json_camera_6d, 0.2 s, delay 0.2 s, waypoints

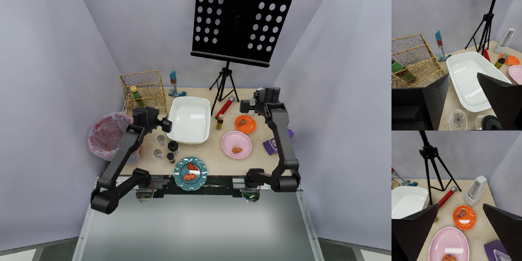R 313 -145 830, -1 -38 93, 100 -1 1, 86. L -181 -80 837, 37 -47 80, 91 37 -20, 54. Camera 950, 0 -48 -88
{"right": {"position": [0.313, -0.145, 0.830], "rotation": [-0.006, -0.925, -0.379, 1.000, -0.011, 0.010], "gripper": 0.086}, "left": {"position": [-0.181, -0.080, 0.837], "rotation": [0.203, -0.803, -0.561, 0.906, 0.371, -0.204], "gripper": 0.054}}

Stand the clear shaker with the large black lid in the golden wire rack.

{"right": {"position": [0.312, -0.145, 0.829], "rotation": [-0.007, -0.925, -0.381, 1.000, -0.012, 0.011], "gripper": 0.086}, "left": {"position": [-0.163, 0.042, 0.844], "rotation": [0.277, -0.779, -0.562, 0.830, 0.489, -0.269], "gripper": 0.053}}
